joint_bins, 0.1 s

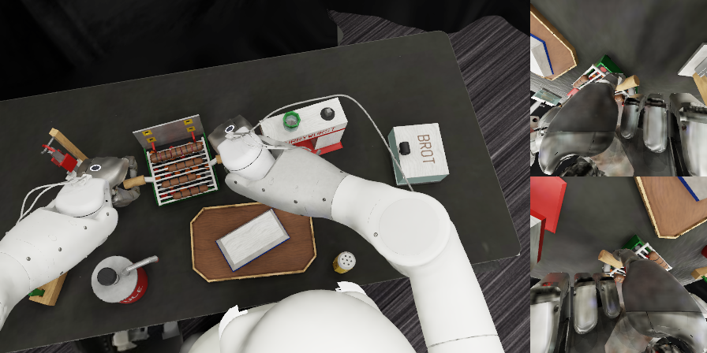R joints 82 2 -28 52 -76 14 -27, 545 98 64, 0 0 -100, -98 -19 0, 17, tips -38 -89 197, -37 -112 198, -17 -80 100, 3 -81 93, 21 -87 83. L joints 90 -51 -44 82 -70 -12 -15, 505 304 66, 4 -17 -99, 98 20 0, 17, tips -32 90 195, -32 115 196, -12 80 100, 8 81 93, 26 87 83. Camera 179 44 1070, 30 -3 -95, -9 -100 0

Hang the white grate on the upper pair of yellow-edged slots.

131 126 129 132 129 130 126 0 128 128 128 128 128 128 128 128 128 128 128 128 128 128 128 132 125 127 133 127 131 126 0 128 128 128 128 128 128 128 128 128 128 128 128 128 128 128
